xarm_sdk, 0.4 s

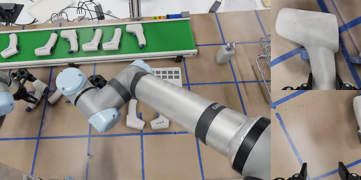R 391 173 104, -1 0 -100, -39 -92 0, 57. L 492 531 15, 0 0 -100, -44 -90 0, 38. Camera 178 -13 815, 40 4 -91, -3 -100 -5
right.set_servo_cartesian([390.6, 173.2, 104.3, 179.9, 0.3, -22.9])
right.set_gripper_position(550)
left.set_servo_cartesian([492.4, 531.3, 15.1, 179.8, 0.1, -26.3])
left.set_gripper_position(373)

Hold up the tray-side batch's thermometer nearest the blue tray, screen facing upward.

right.set_gripper_position(547)
left.set_servo_cartesian([436.3, 514.8, 15.1, 179.8, 0.1, 11.5])
left.set_gripper_position(0)
